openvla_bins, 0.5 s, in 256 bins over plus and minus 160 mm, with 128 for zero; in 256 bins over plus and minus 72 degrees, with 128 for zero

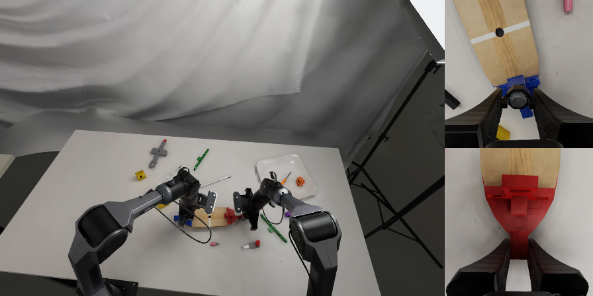R 80 271 942, -39 61 69, -7 -77 63, 18. L -119 242 880, -5 63 78, -23 75 -62, 35. Camera 919, 3 -64 -77

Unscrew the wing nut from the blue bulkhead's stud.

128 129 128 128 128 127 8 128 128 127 132 65 50 61
